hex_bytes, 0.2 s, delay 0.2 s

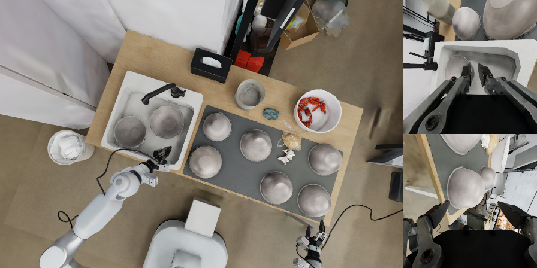R 569 1216 -337, 35 54 76, 22 -84 50, 101. L -145 1167 24, 47 73 49, -7 59 -81, 18. Camera 1324, 1 100 8, 100 -1 0

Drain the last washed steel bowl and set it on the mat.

80080080080080080000466683D8427CF7859A0D55
